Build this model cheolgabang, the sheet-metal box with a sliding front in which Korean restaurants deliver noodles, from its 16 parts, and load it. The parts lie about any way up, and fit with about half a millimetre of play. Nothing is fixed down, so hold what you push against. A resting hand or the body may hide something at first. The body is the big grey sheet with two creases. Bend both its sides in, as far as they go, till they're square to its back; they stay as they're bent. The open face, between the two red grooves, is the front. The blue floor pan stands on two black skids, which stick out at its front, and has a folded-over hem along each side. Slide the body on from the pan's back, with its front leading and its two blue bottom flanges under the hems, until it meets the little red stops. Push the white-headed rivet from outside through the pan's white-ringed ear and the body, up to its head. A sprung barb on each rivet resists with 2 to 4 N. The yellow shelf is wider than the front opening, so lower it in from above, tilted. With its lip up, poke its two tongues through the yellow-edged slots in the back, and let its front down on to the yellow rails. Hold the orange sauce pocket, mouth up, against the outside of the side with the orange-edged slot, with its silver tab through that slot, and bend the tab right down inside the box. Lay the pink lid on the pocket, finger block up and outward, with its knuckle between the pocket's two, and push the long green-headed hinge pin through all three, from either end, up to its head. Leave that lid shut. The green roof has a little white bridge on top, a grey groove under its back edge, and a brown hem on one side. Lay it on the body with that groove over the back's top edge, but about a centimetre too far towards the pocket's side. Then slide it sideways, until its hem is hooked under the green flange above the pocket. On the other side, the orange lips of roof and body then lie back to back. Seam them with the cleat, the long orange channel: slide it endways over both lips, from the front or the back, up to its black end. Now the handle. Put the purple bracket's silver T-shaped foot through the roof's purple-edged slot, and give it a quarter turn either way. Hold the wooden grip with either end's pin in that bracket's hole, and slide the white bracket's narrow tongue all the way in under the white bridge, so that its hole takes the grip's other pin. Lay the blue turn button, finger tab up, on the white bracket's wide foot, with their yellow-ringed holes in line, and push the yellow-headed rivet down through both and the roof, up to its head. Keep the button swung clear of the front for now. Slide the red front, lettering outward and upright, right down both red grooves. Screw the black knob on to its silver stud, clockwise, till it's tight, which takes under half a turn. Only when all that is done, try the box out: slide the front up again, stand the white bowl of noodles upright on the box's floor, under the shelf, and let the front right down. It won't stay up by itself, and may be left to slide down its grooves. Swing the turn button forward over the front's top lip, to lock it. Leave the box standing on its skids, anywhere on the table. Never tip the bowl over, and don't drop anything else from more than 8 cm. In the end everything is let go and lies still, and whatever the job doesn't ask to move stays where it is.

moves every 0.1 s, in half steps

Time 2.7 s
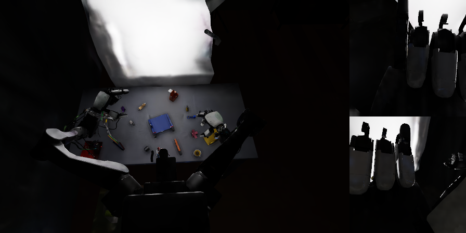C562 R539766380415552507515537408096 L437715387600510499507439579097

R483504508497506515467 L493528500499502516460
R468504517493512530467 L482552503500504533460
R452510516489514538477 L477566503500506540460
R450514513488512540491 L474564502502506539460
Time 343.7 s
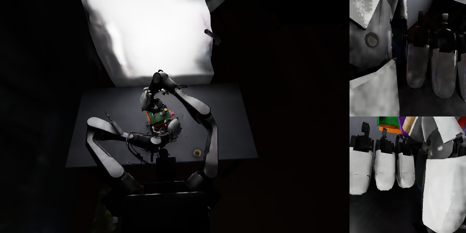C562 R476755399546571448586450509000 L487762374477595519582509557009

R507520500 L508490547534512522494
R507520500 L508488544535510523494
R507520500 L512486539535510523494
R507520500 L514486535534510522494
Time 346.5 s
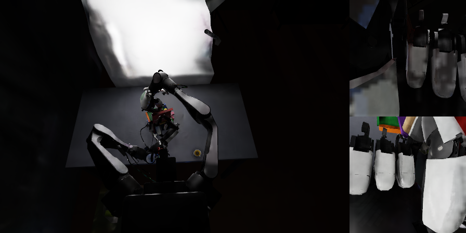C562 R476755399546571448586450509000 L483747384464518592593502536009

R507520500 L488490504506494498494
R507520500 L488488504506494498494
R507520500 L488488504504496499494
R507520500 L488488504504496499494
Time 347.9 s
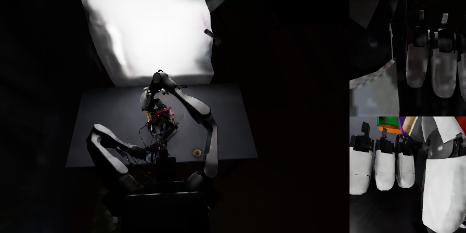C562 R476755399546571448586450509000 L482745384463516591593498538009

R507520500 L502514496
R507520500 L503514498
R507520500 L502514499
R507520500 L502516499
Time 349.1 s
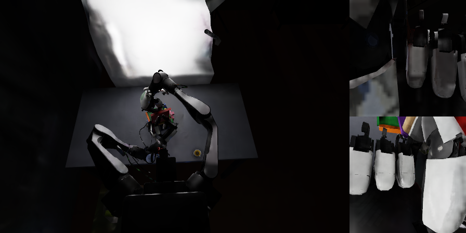C562 R476755399546571448586450509000 L481750385464520591593498537009

R507520500 L497508502492500496495
R507520500 L498510504493500498495
R507520500 L496512505
R507520500 L496514505494498499495
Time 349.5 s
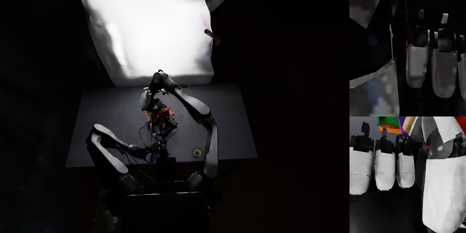C562 R476755399546571448586450509000 L481750386464524590593498537009

R507520500 L498512504494498499495
R507520500 L498510501
R507520500 L498508501
R507520500 L500506500
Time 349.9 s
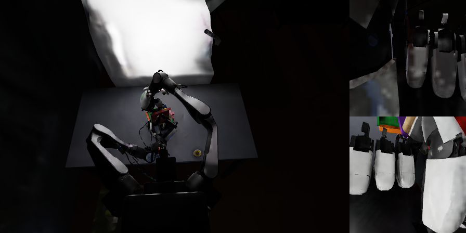C562 R476755399546571448586450509000 L481751386464526590593498538009

R507520500 L500506500
R507520500 L500504500
R507520500 L500504500
R507520500 L499504498
R507520500
R507520500
R507520500 L500524500
R507520500 L502548499500502497495
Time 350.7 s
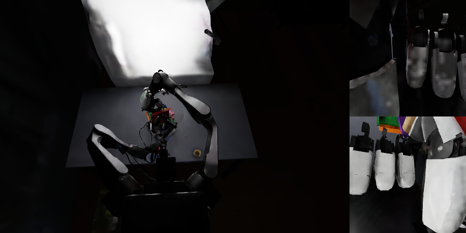C562 R476755399546571448586450509000 L480754387464527589593497538009

R507520500 L502562499
R507520500 L502560496
R507520500 L503558498
R507520500 L502554499
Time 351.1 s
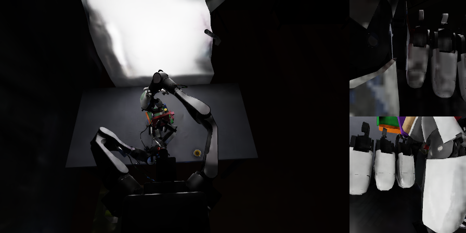C562 R476755399546572448586450509000 L480765386465527590593497537009

R507520500 L503540498
R507520500 L503530498
R507520500 L503524498
R507520500 L503520498
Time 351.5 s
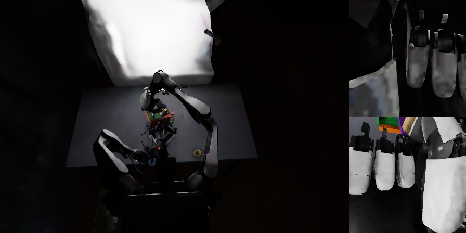C562 R476755399546572448586450509000 L480772386465527589593497538009

R507520500 L502518499
R507520500 L502516499
R507520500 L502510499
R507520500 L502508499
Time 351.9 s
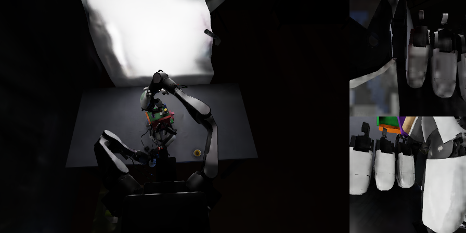C562 R476755399546572448586450509000 L480775386464527589593497538009

R507520500 L503510500
R507520500 L503512500
R507520500 L502506499
R507520500
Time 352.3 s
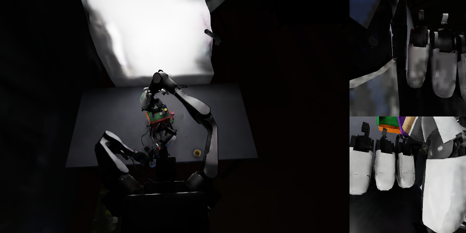C562 R476755399546572448586450509000 L480776386464527590593497538009

R507520500
R507520500
R507520500
R507520500
R507520500
R507520500
R507520500 L500500500500498500522
R507520500 L500500500500498500522
R507520500 L502500499500500500515
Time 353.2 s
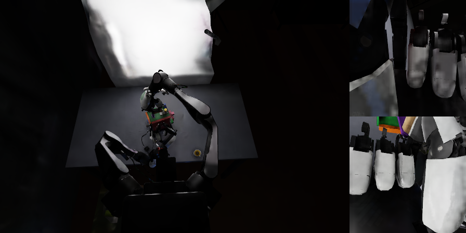C562 R476755399546572448586450509000 L481776386464527589592497538016

R507520500 L501500502500500500510
R507520500 L500498503501500502507
R507520500 L498498501501500502505
R507520500
